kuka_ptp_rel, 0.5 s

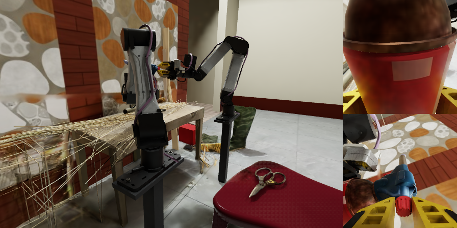R joints 23 78 29 59 -38 -67, 305 -92 277, 48 87 15, 18 -26 95, 18. L joints -36 116 51 60 43 3, 327 -47 153, 19 -98 -5, -98 -19 0, 65. Camera -296 668 288, 55 -80 -25, -82 -57 0

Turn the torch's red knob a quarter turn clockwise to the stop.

R: PTP_REL {A1 0.01, A2 -0.03, A3 0.20, A4 -0.50, A5 -0.02, A6 50.01}
R: GRIP(13.3)
L: GRIP(24.6)
